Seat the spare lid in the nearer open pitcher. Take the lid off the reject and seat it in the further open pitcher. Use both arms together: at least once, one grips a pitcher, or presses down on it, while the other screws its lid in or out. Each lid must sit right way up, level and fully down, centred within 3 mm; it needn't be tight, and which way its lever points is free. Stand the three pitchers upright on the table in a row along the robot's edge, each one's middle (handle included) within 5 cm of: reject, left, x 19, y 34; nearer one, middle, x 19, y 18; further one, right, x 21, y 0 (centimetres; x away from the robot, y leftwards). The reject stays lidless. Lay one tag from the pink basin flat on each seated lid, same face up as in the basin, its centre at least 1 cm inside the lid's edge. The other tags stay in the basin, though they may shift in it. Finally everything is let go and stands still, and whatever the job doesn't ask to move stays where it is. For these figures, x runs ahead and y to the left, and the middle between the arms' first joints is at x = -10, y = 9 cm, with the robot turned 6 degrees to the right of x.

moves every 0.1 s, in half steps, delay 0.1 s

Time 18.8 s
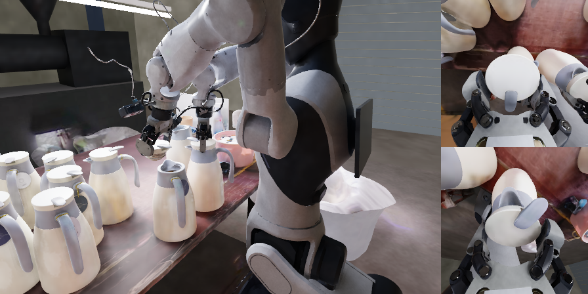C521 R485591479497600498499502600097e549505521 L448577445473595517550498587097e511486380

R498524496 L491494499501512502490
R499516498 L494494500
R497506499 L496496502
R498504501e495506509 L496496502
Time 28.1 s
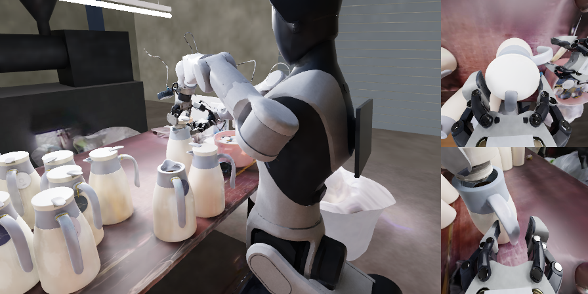C521 R457605573421529445443502582051e567548573 L450586551473594520558500582097e495523466

L512538504501502493490
L507538495
L503518497
L503508497
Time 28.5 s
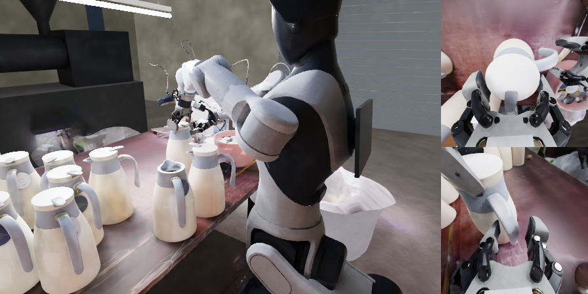C521 R457605573421529445443502582051e567548573 L451592552474594521558498582097e492526466

L503506497
L503506497
L503506497
L503506497
L503506497
L503506497
L503506497
L501506497
L501506497
L501506497
L503506497
R500500500500500500460 L503506497
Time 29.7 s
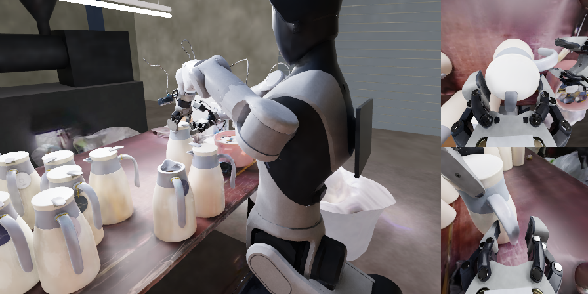C521 R457605573421529445443502582051e567548573 L451592552474594521558498581097e492526466

R500500500500500500460 L501504497
R500500500500500500463 L501504497
R498500501500500500475 L501506497
R498500501500500500475 L501506497
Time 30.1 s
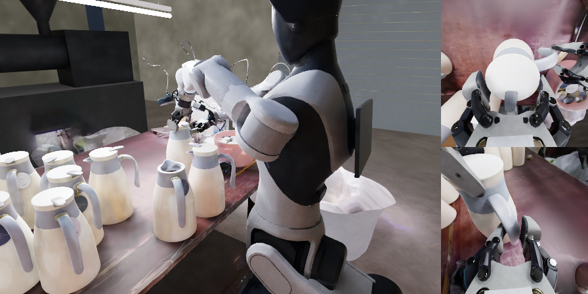C521 R457605573421529445443502582026e567548573 L451592552474594521558498581097e492526465

R500500500500500500475 L503504497
L503504497500510500490
L504506498500520500490
L504506498497536499490
L504506498497548499490
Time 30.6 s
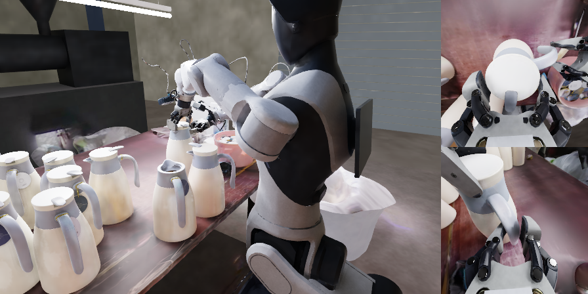C521 R456605573421529445443502582026e567548573 L451592552476594524567498575097e491525464

Re489492494 L504504498499552498490
Re486490493 L504506498500552500490
L503506497500552500490e473508483
L503504497497552499490e476516488
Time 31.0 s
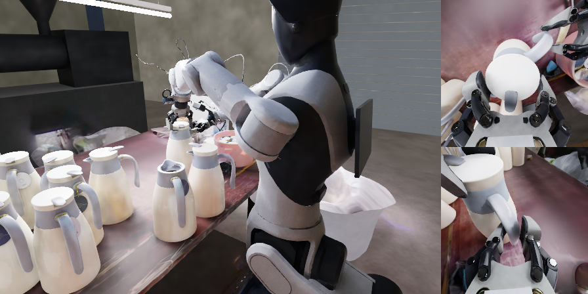C521 R456605573421528445443502582025e566547572 L451592552487594531590498544097e487524461

L504506500498550496490
L503506501499550498490
L503504501502550499490
Re488492492 L503504501500550500490
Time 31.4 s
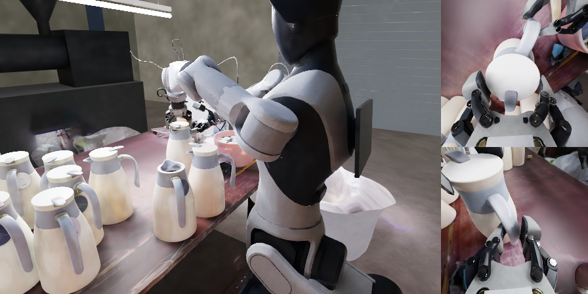C521 R456605573421529445443502582025e565546572 L452592552499594533600499506097e484528461

Re486492493 L502506499499538498490
L501504502499526498490
L501504502500512500490
L501504502
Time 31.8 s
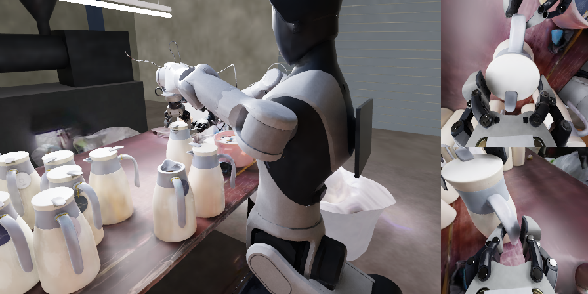C521 R456605573421528445443502582026e564545571 L452592552508595532598498481097e484533463

L502506499
L502506499
L502506499
L500504500
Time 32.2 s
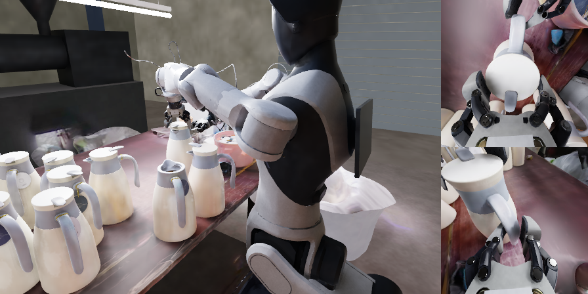C521 R456605573421528445443502582025e564545571 L452592552508594532598498481097e484533463

L500504500
L502506499
L502506499
L502506499
L502506499
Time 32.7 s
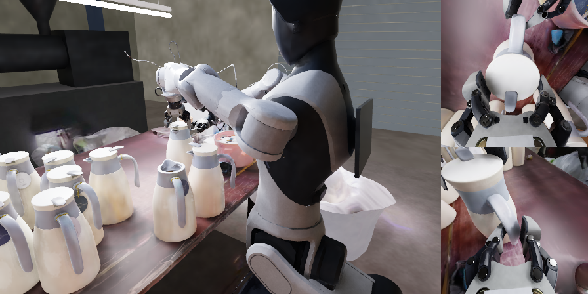C521 R456605573421528445443502582025e564545571 L452592552508594532598498481097e484533463

L502504499
L502504499
R500500500500500500536 L502506499
R500500500500500500535 L500506500
R498500501500500500529 L502506499
R500500500500500500509 L502504499
L502504499
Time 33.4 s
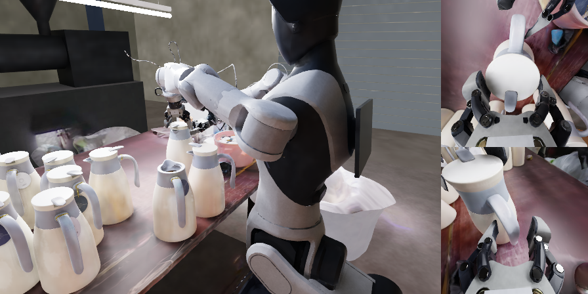C521 R456605573421528445443502582058e564545571 L452592552508594532598498481097e484533463

L502506499
L502506499
L502506499
R510496509503500497500 L502494499
R521488515504502494500 L503482497
R543476530508504488500 L511464489500502500490
R560470536512506482500 L517450484
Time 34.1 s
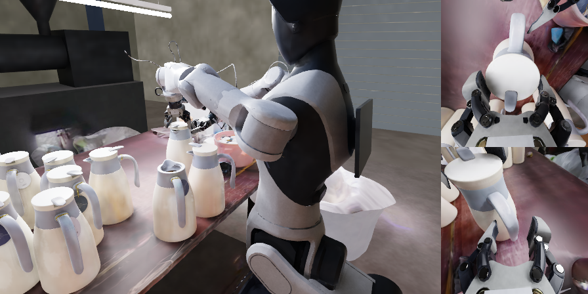C521 R460604575422533446444502583059e567541571 L453592551508595530598498480097e484531461

R573476524520500476500 L538452467504510500490
R580490504526494470500 L562466451504516500490
R590498493530492464500 L577482431500520500490
R598500490533490460500 L582490427500522500490
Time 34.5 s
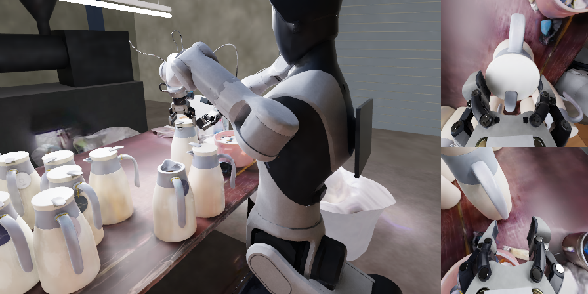C521 R475601578432556452443500582059e576527569 L462587542511595530596498473097e481516451

R599500489535490459500 L584488431502522499490
R599502489536490457500 L586488432502522499490e496450428
R602504490536488457500e520434444 L594488439504522498490e499460435
R600506491536488457500e517442443 L599488446504522498490
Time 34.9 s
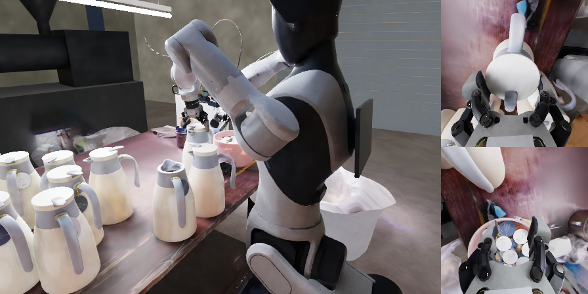C521 R496603576457584466436498577059e581511558 L477587527515595527591498459097e481504437

R589512500534490458500 L604488453504522498490
R577520509536490457500 L603490457503522501490
R551532529530490464500 L587494468503518501490
R525540539525492470500e443510489 L571500477504514500490e502492484
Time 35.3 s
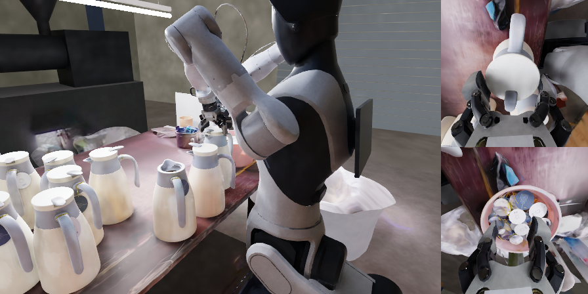C521 R513606578487598488430499572059e578502548 L497588516519595525584497446097e483498429

R513538536519496477500 L539514490504508498490e491504495
R504528524511496485500 L522526500
R499514513505498491500 L508524503
R499506503 L503518503
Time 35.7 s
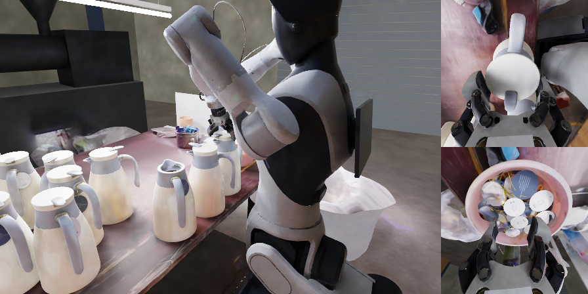C521 R515612584501600499428501569059e570504546 L504592514520595524581497442097e483498429

L502506506
Re507502506 L503506503
Re507502506 L503506501
L503506501
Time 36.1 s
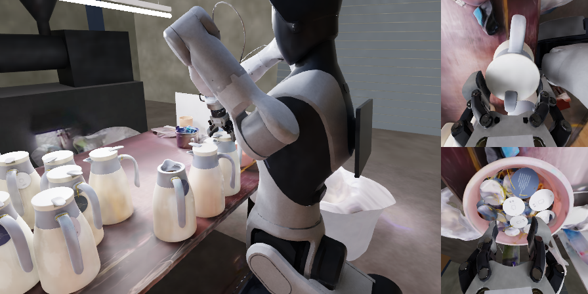C521 R515612584502600500428502569059e569505546 L504592514521594526581498442097e482498429

L503506501
L502506499
L502506499
L503506501
L503506501
L502506499
L502506499
L503506501
L503506501
R500516500 L502506499500500500531
R499532498 L502506499500500500531
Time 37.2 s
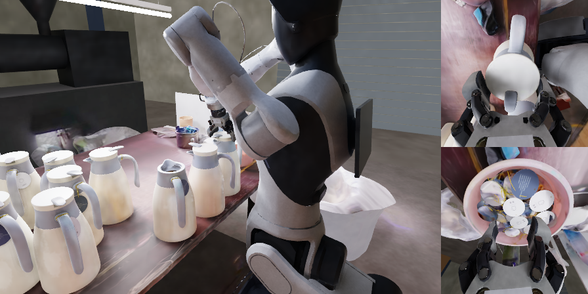C521 R515612584502600500428502569059e569505547 L504592515521594526581498442098e482498429

R501550497 L504490498500500500525
R500558496 L504470500500500500507
R502544495 L503436501
R502524495e502512516 L499412503
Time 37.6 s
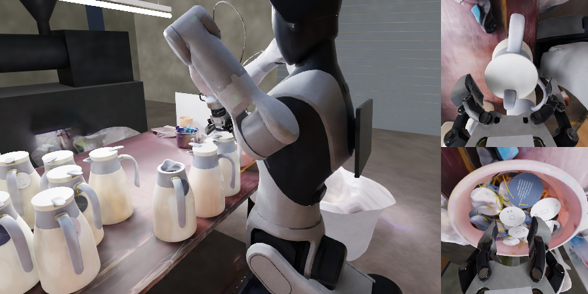C521 R515621584502600500428501569059e567508550 L504590513521595523582496442126e483497428

R499510498e507506512 L484416494507492501500
R499504498 L473436477507486501500
L457462444504478500500
L444480422504470500500
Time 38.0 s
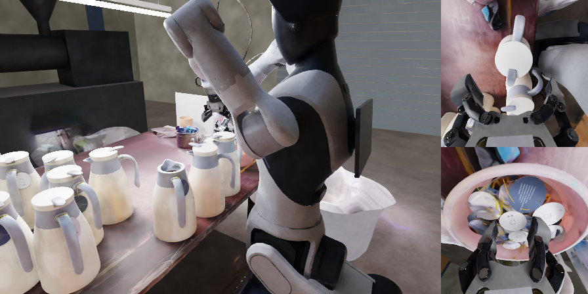C521 R515623584502600500428502569059e567510552 L499576509519594527586498448126e484494417

L432486403504464500500e485514374
L428488395506462500500e487526365
L428488395508460499500
L426488394506460500500
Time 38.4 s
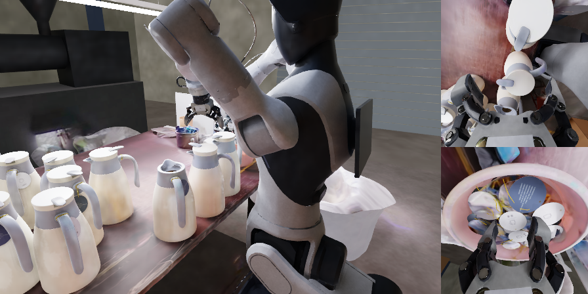C521 R515623584502600500428502569059e567510552 L484574489510593534596500473126e482497393

L426486394506462500500
L427486396506460500500
L426486399508460499500
L426486401508462499500e507618397
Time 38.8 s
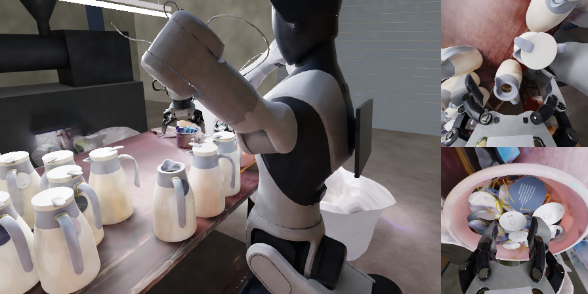C521 R515623584502600500428502569059e567510552 L468572467499593538600500502126e484510368

L427486403508462499500e503636414
L430484405510462498500
L446484432511470500500
L458484461508480499500
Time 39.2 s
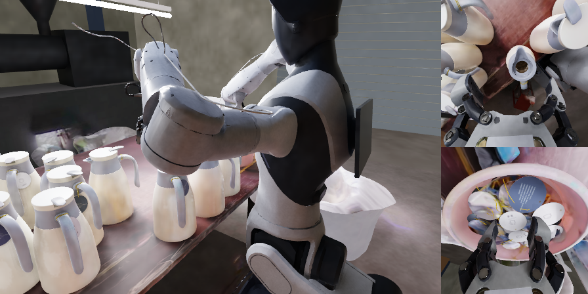C521 R515623584502600500428502569059e567510552 L453571445489592538596500529126e485534352

L480488482506490500500
L474490470505486502500
L462490451506480504500
L454488437505476502500e593416468
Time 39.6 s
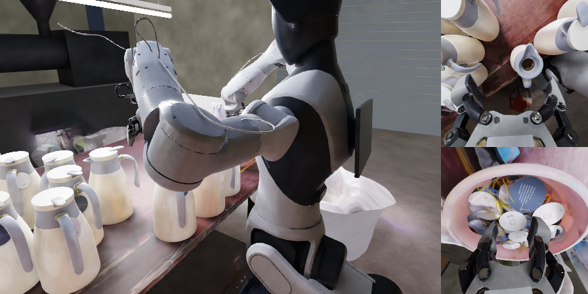C521 R515623584502600500428502569059e567510552 L448570441487591539593498536126e488538349

L456490436504476500500e573448478
L480492472504488500500
L493494494
L496494502
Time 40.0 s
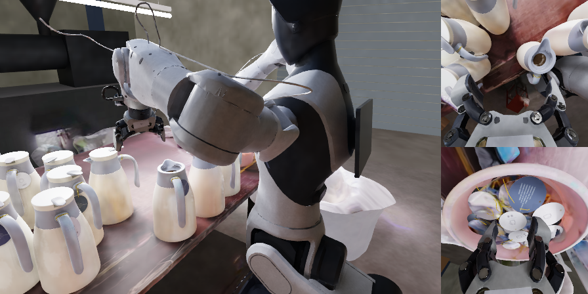C521 R515623584502600500428502569059e567510552 L443569432482590539589498546126e499527346

L497494503
L497494503
L497494503
L497494503
L497494503
L499494503
L498494501
hold
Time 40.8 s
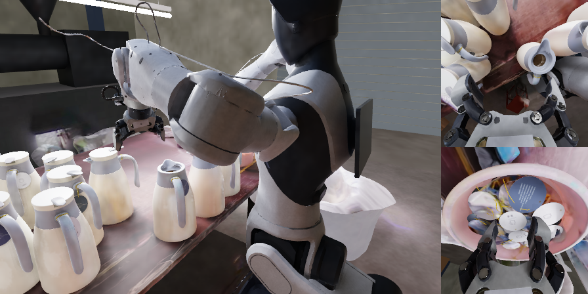C521 R515623584502600500428502569059e567510552 L442569433482590539589498546126e499527346

hold
hold
R502500499500500500483
R502500499500500500483
R502502499500500500489
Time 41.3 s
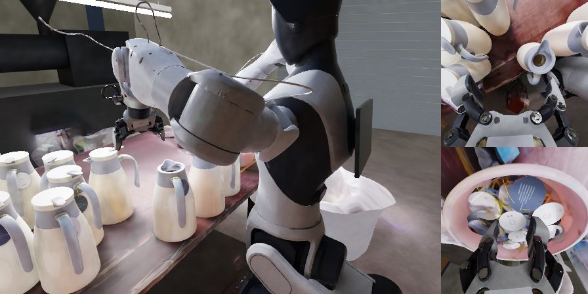C521 R514623584502600500428501569050e567510552 L442568432482590540589498546126e499526346

R502500499
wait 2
R502498499500500500506
hold
R502488499
R502478499
R499454503
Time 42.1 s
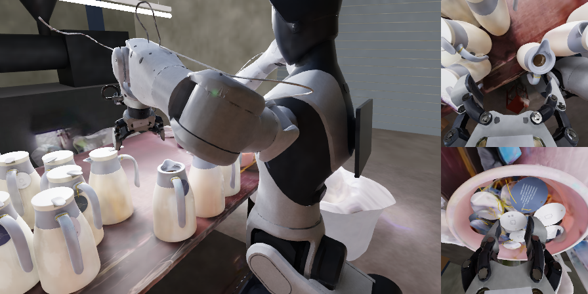C521 R515623583502600500428502569046e567509551 L442568432482590540589498546126e499526346

R498436505
R497442508
R497458508
R499476507e513494501
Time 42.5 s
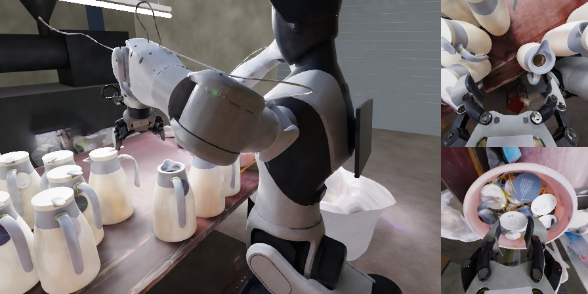C521 R515614583502600499428502569046e570506549 L442568432482590540589498546126e499526346

R499488507e510500504
R496494502
R496494502
R496494502
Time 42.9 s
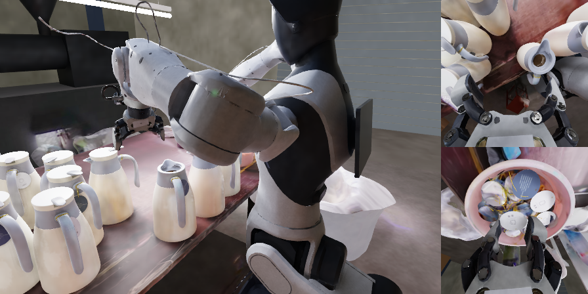C521 R515612584502600500428502569046e571505548 L442568432482590540589498546126e499526346

R496494502
R499494503
R499494503
R497496503
R499496503
R499496503
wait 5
R496490491500504500500
R493482479500506500500
R490464454500512500500
R487448436500520500500
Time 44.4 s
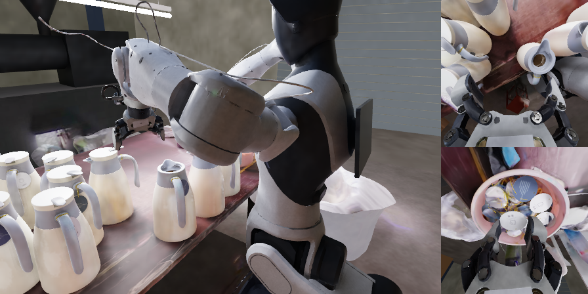C521 R514609580502600499431502572046e571503544 L442568432482590540589498546126e499526346

R483432423504524498500e500460418
R483426416504526498500e509464418
R475426404503524501500
R475428404504522500500
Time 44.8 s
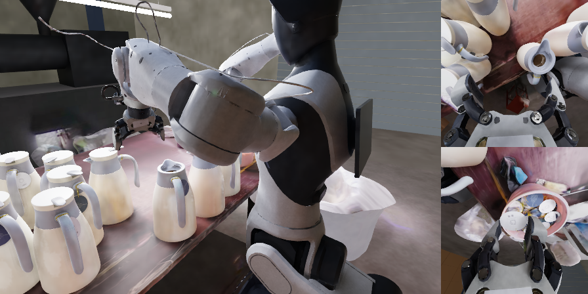C521 R510595562502600497446503584046e570496529 L442568432482590540589498546126e499526346

R474436400504518498500e523482445
R472442395502516499500e531486476
R466454376499508503500
R465464374503504501500
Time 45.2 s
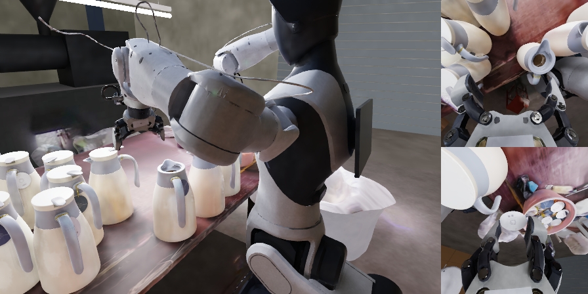C521 R505583541502600498459503591046e573492516 L442568432482590540589498546126e499526346

R469478372502498499500e500498474
R467488373501492502500e494502492
R466496367498488501500
R469502368500486500500
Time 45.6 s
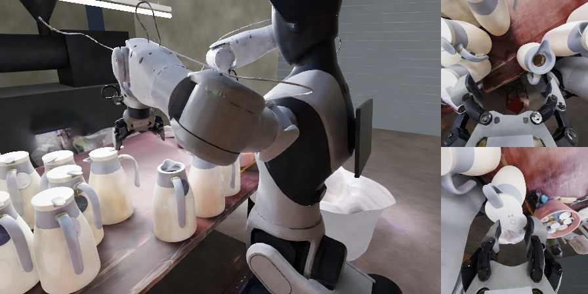C521 R498579515501600499459502591046e572491509 L442568432482590540589498546126e499526346

R467506369500486500500e462514486
R468504370500486500500e455518497
R472506380497486499500
R476508395499488498500
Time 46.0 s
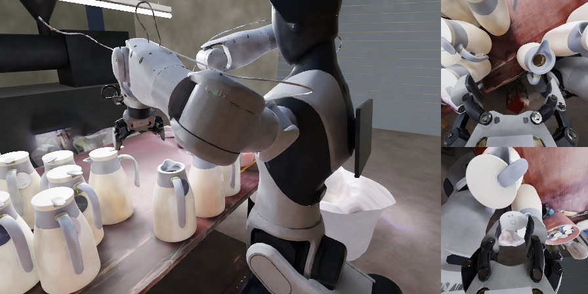C521 R491579489501600499451501587046e565494505 L442568432482590540589498546126e499526346

R484522435500494500500e462520503
R492534464e467516525
R500536480
R502532490
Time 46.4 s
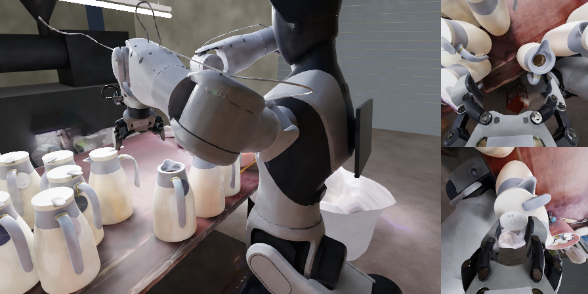C521 R488583478501600500448501585046e558498504 L442568432482590540589498546126e499526346

R500520500
R501510502e489506515
R499504503e492504516
R502502495
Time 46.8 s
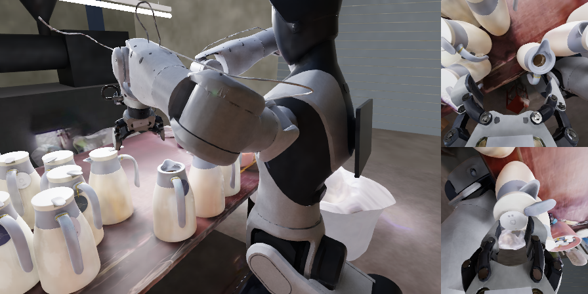C521 R488586477501600500448501585046e557498505 L442568432482590540589498546126e499526346

hold
hold
hold
R500502500499500498514
R500502500499500498514
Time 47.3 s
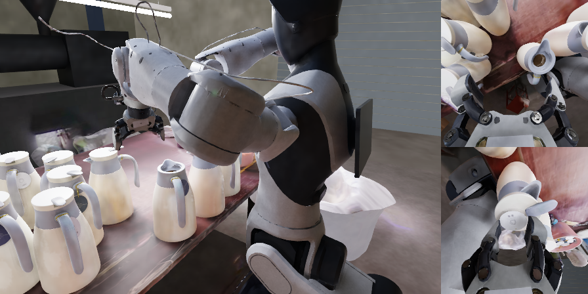C521 R488586477501600499448501585048e557499506 L442568432482590540589498546126e499526346

R500500500500500500509
hold
hold
hold
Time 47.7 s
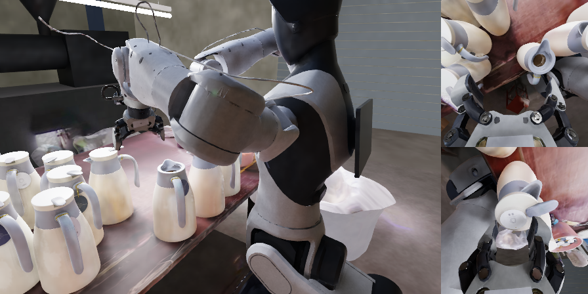C521 R488587477502600499448502585059e556499506 L442568432482590540589498546126e499526346

hold
R500486500
R498470501
R500462511498502501500
R504460520499506503500e510494535
R513474553501514502500e520490552
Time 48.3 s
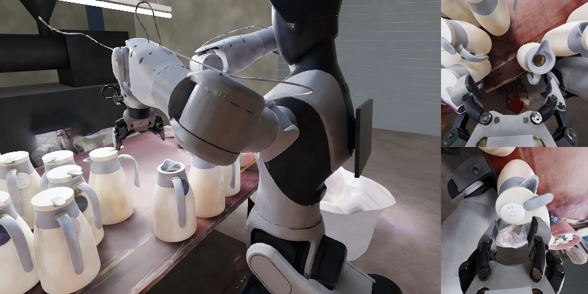C521 R489581479502600500449501586059e558498508 L442568432482590540589498546126e499526346

R523492575497518499500
R528502605499526498500
R530498620500530500500
R532498625500532500500
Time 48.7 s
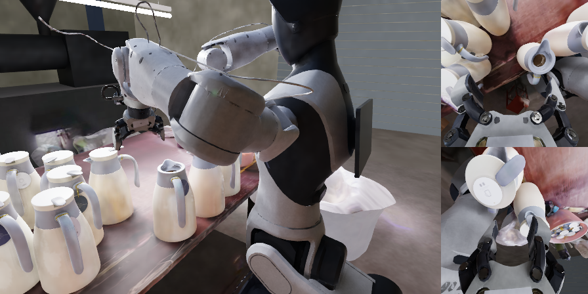C521 R494579495502600499462502592059e565495519 L442568432482590540589498546126e499526346

R534498623500532500500
R534504623500532500500
R532508623500532500500
R534516623500532500500
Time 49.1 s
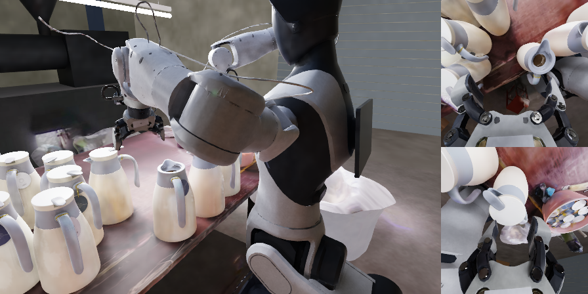C521 R501579520501600498483502599059e574494530 L442568432482590540589498546126e499526346

R534524623500532500500
R535534620500530500500
R533542616500530500500
R532552613499530498500
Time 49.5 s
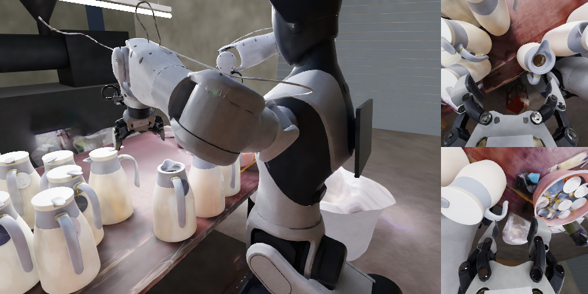C521 R507584545500600499504501600059e581496538 L442568432482590540589498546126e499526346

R533560612499530498500
R533562612499530498500
R533564610499530498500
R531566611500528500500
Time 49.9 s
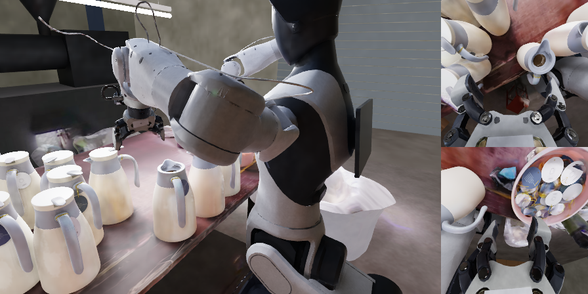C521 R513595567500600498524501597059e582501547 L442568432482590540589498546126e499526346

R533566610500528500500e502546558
R531560600499526498500e501548556
R527556591497524499500
R518540564500518500500
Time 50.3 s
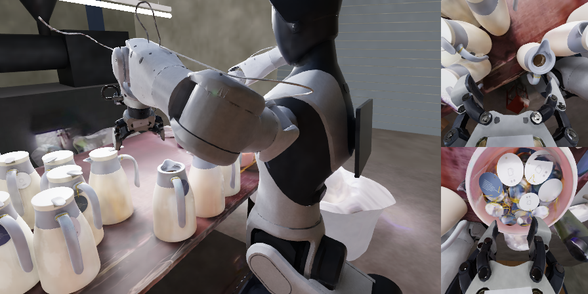C521 R519607588500600498542502591059e582509557 L442568432482590540589498546126e499526346

R513526542500512500500
R506512519
R504506509
hold
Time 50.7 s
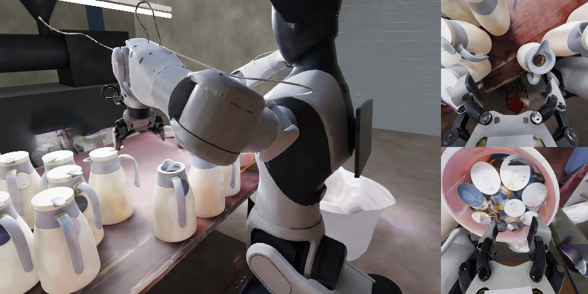C521 R521611595500600498548502588059e582513561 L442568432482590540589498546126e499526346

hold
R503518501
R503536501
R506554500
R506562498
